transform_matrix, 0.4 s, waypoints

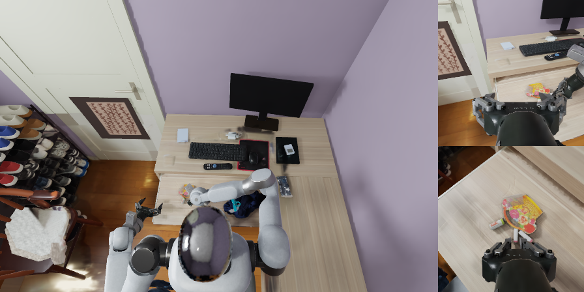R 373 162 13, 25 25 -93, 70 -71 0, 20. L 305 346 202, 80 -20 -57, -25 -97 -2, 102. Camera -100 -45 1422, 53 3 -85, 2 -100 -2
right matrix: 0.666 0.701 0.255 0.373 0.654 -0.713 0.251 0.162 0.358 -0.001 -0.934 0.013; gripper: 0.020
left matrix: 0.547 -0.251 0.799 0.305 -0.160 -0.968 -0.195 0.346 0.822 -0.021 -0.569 0.202; gripper: 0.102

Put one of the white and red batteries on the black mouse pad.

right matrix: 0.667 0.700 0.256 0.375 0.653 -0.714 0.252 0.166 0.359 -0.001 -0.933 0.010
